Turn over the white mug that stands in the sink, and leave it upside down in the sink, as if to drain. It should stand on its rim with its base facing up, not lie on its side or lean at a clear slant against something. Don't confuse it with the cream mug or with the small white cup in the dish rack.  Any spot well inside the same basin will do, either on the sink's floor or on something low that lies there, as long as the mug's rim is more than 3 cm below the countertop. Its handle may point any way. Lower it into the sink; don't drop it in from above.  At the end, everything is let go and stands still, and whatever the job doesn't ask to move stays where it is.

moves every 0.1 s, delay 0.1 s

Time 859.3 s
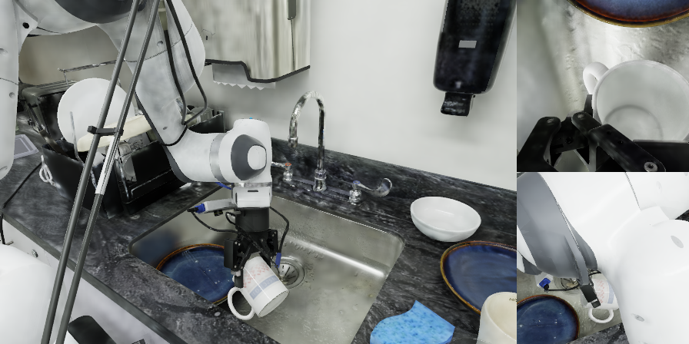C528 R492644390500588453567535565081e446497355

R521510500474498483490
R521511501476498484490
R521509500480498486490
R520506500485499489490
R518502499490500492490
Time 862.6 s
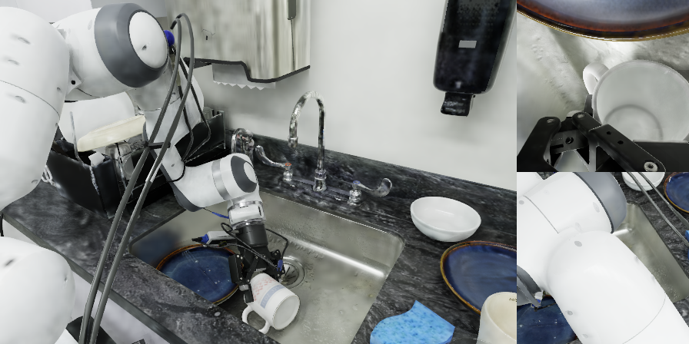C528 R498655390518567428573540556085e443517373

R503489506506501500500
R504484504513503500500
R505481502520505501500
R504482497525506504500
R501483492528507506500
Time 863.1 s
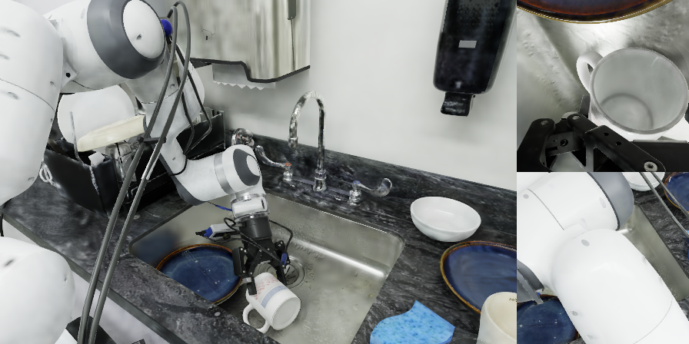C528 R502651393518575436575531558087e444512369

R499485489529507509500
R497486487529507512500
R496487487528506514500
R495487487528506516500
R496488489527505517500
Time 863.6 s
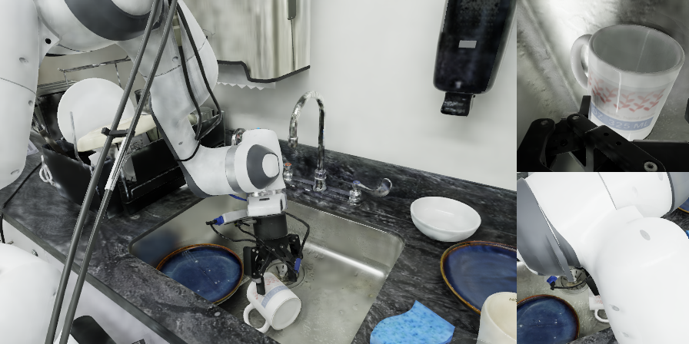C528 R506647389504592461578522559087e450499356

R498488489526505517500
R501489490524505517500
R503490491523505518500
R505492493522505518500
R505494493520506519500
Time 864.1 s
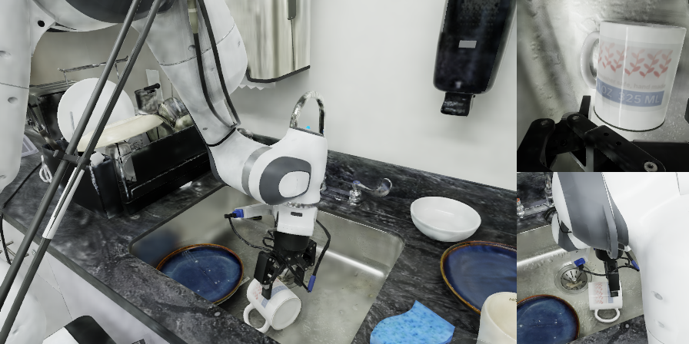C528 R508645385479597488577524559087e459494343

R505495493518506520500
R506495496517507520500
R508498499516507521500
R509502501516508521500
R510506503515509521500
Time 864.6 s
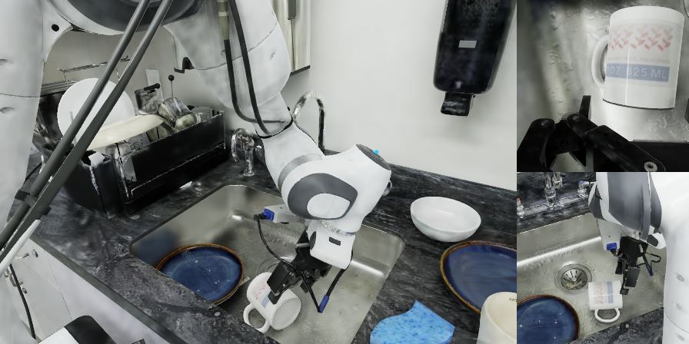C528 R510642380454589508574533558087e468496336

R510508504515510521500
R506511506511507515500
R503512508508505509500
R499512511505503504500
R496510512504502502500
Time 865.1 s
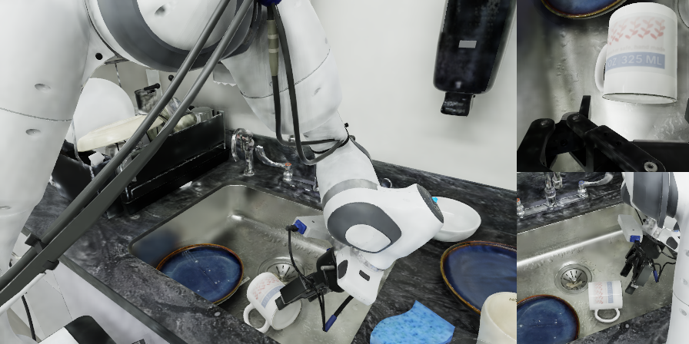C528 R511645379440578520572541556087e478502334

R495508511504501501500
R497508509503502500500
R500506506503502499500
R502505505503502499500
R503504504503502499500
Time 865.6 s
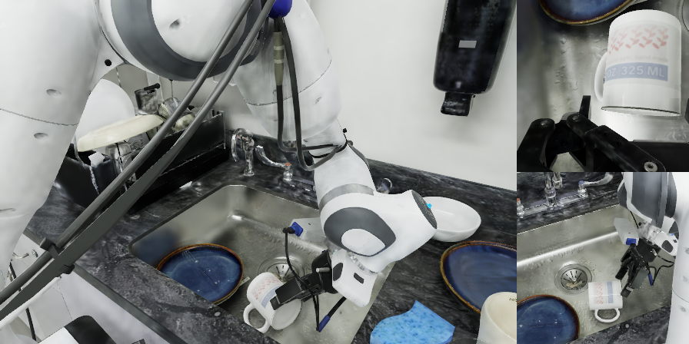C528 R509647381439576520571541557087e479504335

R503504504503503499500
R503504504502503499500
R503504504502503499500
R504504502502502498500
R504504501
R503503500
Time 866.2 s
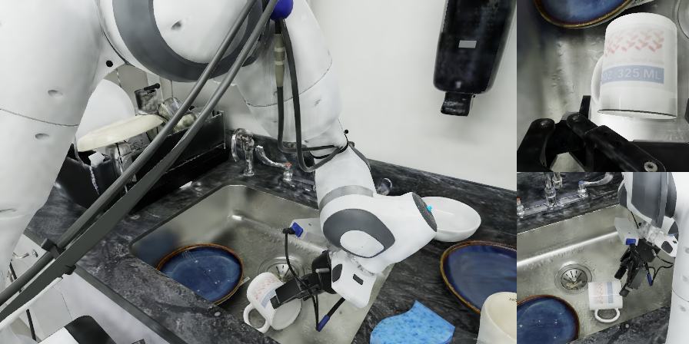C528 R509647382440576523572540557087e479504335

hold
hold
hold
R498499500
R498499499
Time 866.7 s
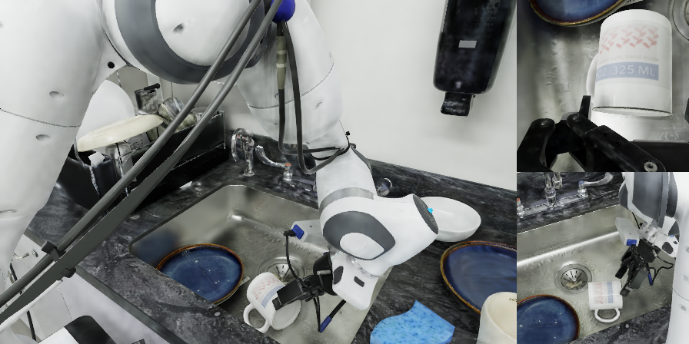C528 R510648382440577524573539557087e480504335

R498499499
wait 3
R500498500
R500498500
R500498500
R500498500
hold
hold
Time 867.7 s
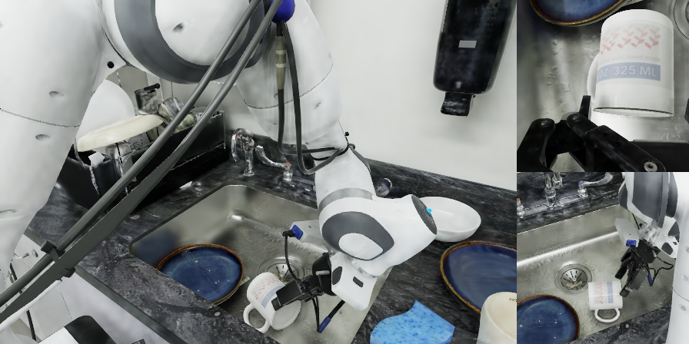C528 R510648382441577524573539557087e479504335

hold
hold
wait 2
R496509502500503500500
R491518505500506500500
R488522506500505500500
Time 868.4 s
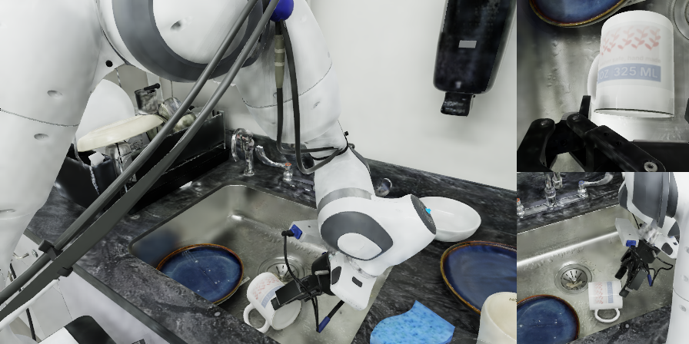C528 R509649383441577525574538555087e479504335

R487523506499503500500
R490521505
R493518505
R495516505
R496515504
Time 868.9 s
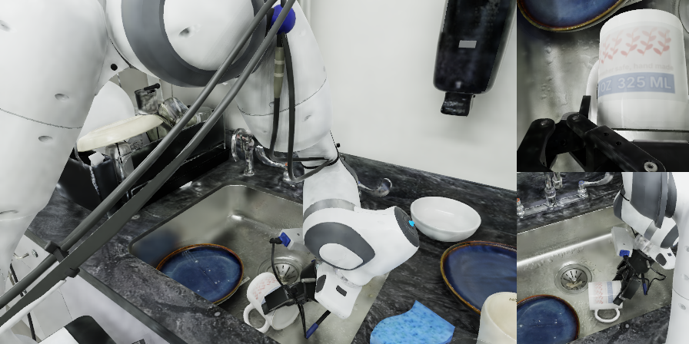C528 R504654384442577527576539552087e480505336

R498512504
R499510503
R501509503
R501508503
R501508503500500500460
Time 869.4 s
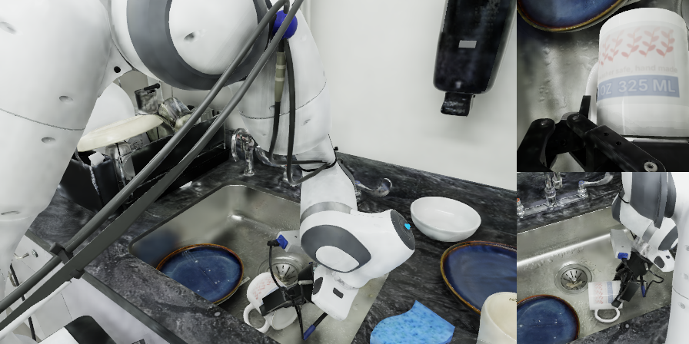C528 R504655384442577527576539552087e480506336

R501508503500500500460
R501507502500499500460
R500507502500499500460
R500507502500499501460
R500507502500499501460
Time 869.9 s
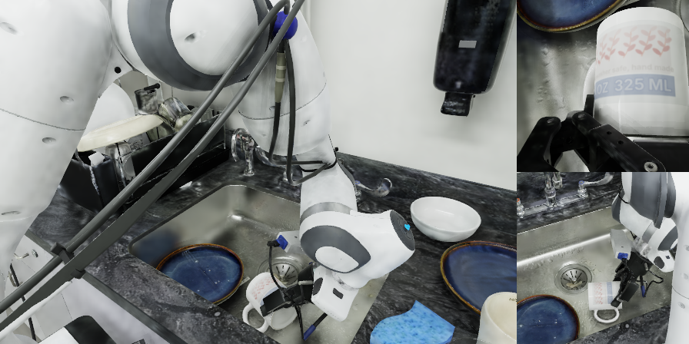C528 R504655385442577527576538552081e479505337

R500507502
R501507502
R501507502
R501507502
R501496500499499500490
R501485499498499499490
R502477498493497493490
R503470497487495488490
R502465497483494483490
R499463497481494481490
R497464495480495480490
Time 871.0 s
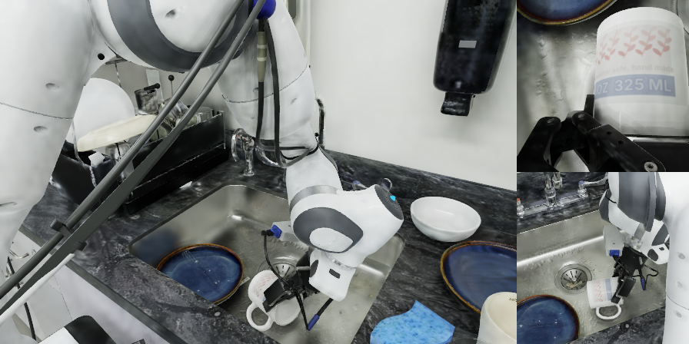C528 R506651386453587513578534552081e473501339

R497467492480495480490
R498470491480496480490
R499473491481496480490
R500475491481496480490
R501476492482496479490
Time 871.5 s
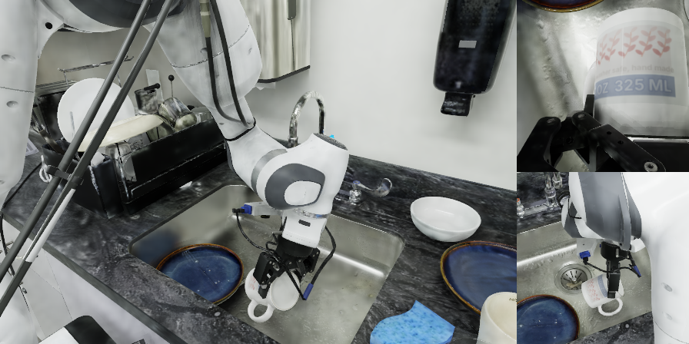C528 R505644386475596487581528551081e459494343

R502478493482496479490
R502478494482496479490
R503480495482496479490
R503480494481496479490
R503481493480496479490
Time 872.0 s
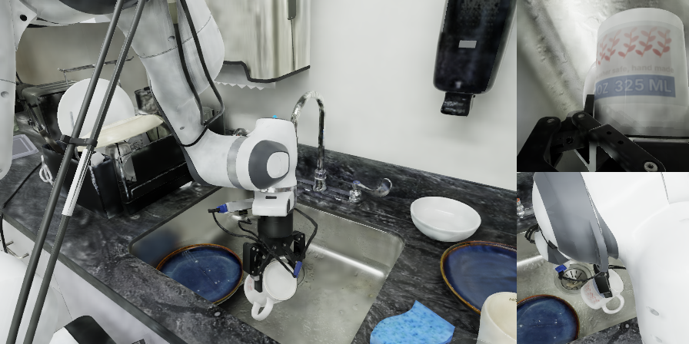C528 R504641386502594465583518553081e450492348

R505483494480496479490
R508486496480496478490
R511488498479496478490
R512490500479495477490
R513491501479495476490
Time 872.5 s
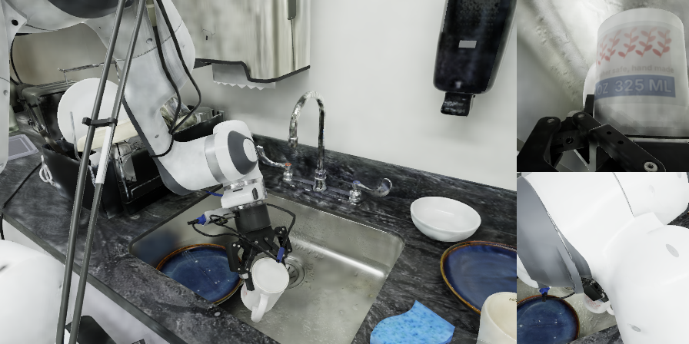C528 R501639385525581446582512556081e442496355

R514494503479495476490
R514496503479495475490
R515498504484496480490
R516499504489498486490
R518497503493499490490
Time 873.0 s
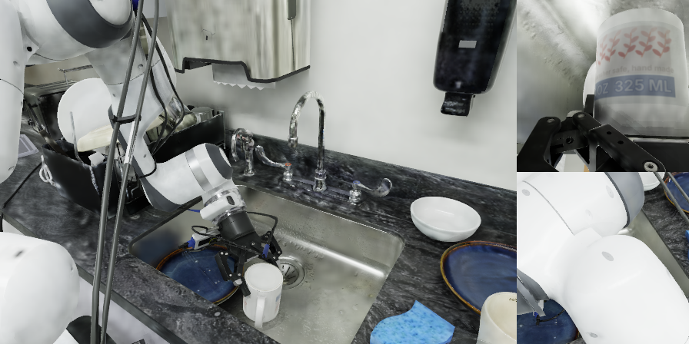C528 R499643386543562434580507559081e436504366

R519493501495500492490
R518491501496500493490
R515491501496500493490e493509507
R513491501496500493490e491507506
R511491501497500494490
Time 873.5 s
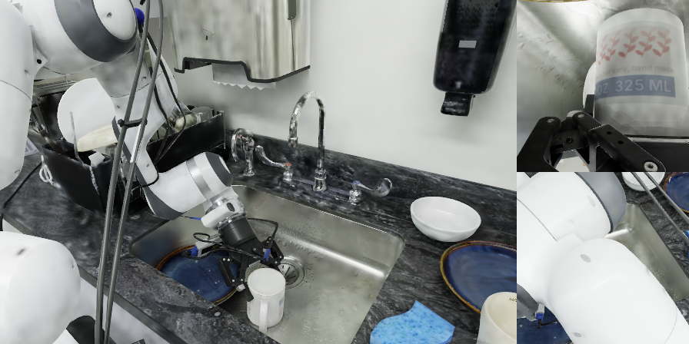C528 R501645386546559433580506559081e435509370

R509490501497500495490
R508490501498501496490
R508490500498501496490
R508490500498501496490
R507490500498501496490
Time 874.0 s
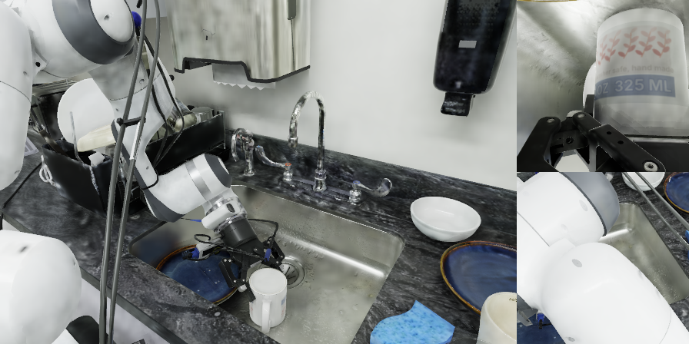C528 R503645386547557433580505560081e433510371

R505491500498501497490
R503494500
R501497500
hold
hold
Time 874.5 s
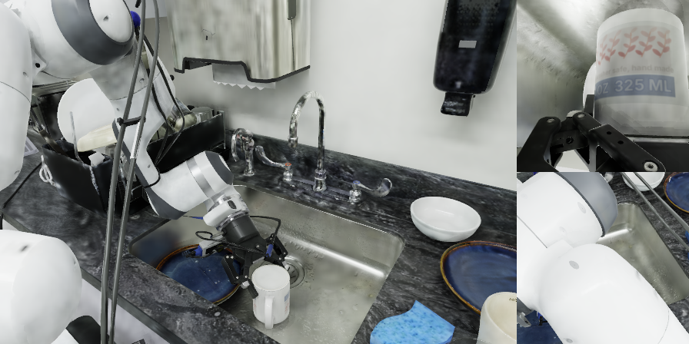C528 R504643386548555431581503559081e433511371

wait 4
R501502500
R501506500
R501508500
R501510501
R501510501
R500509502
R500508503e496504503
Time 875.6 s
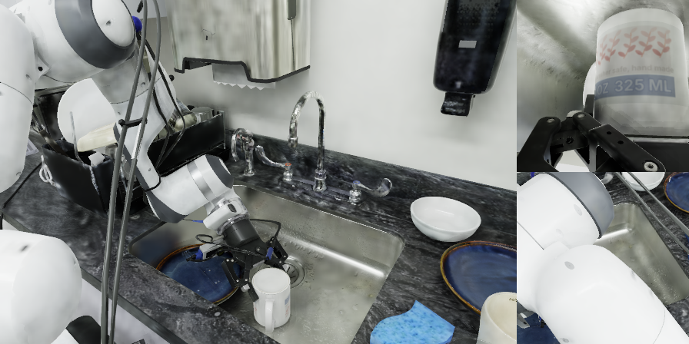C528 R504645385548553430581504559081e433512372

R500506503e496502502
R499504503502499501514
R498502503502500502507
R495497506503500502507
R491492509503500502500
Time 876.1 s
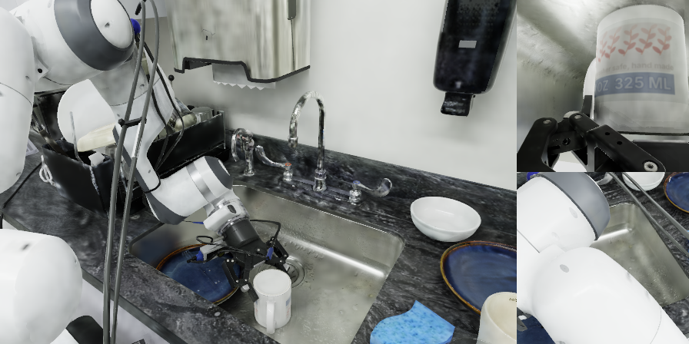C528 R505644386549553431580503559087e432512372

R485483514502500503500
R481475517502501503500
R477461522502501504500
R475452525502501504500e487474481
R475443524502501505500e489470476
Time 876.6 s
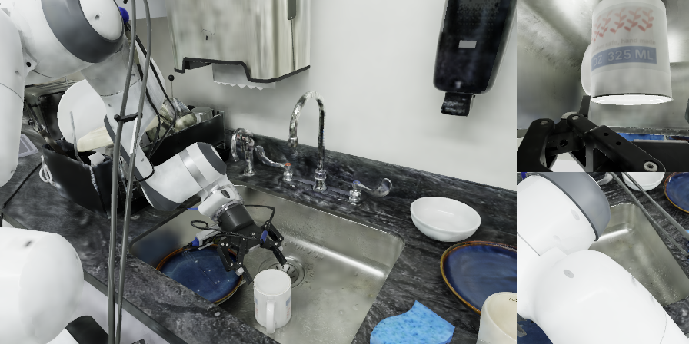C528 R501634393551552431580501560087e429508370

R476438522502501505500
R481457513502501506500
R487478505502501506500
R492496499501501506500
R495505496500501505500
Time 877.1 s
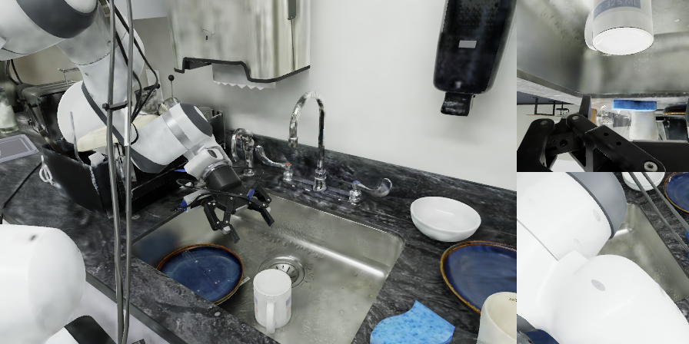C528 R496616400551553432580500560087e426501364

R495508496500501505500
R494508496500501505500
R496507497500500504500
R498506499501500503500
R500504500
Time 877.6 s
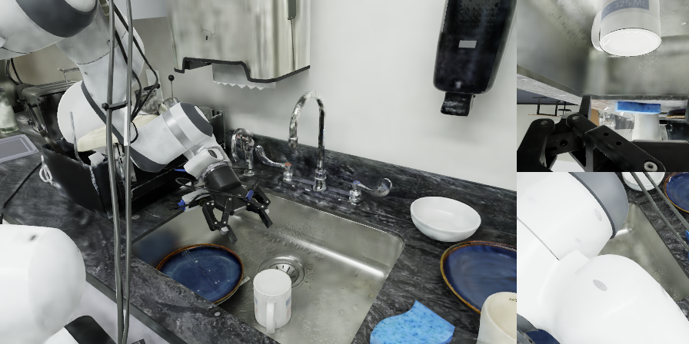C528 R495617398548554431581503559087e426501363

R501504501
R501503502
R501502501
hold
hold
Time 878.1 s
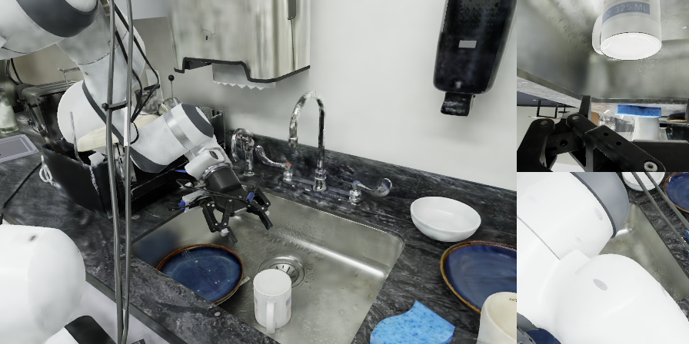C528 R495618399548555432581504559087e426501363

hold
hold
hold
hold
hold
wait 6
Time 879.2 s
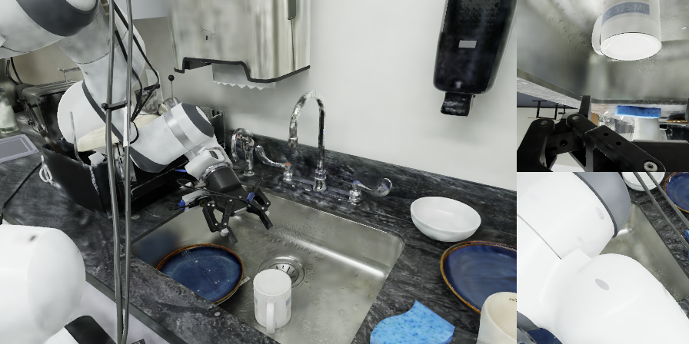C528 R495618399548555432581503559087e426500363

hold
hold
hold
hold
hold
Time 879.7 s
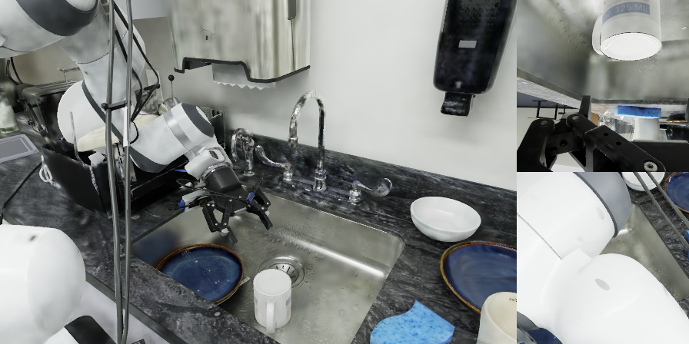C528 R495618398548555432581503559087e426500363

done
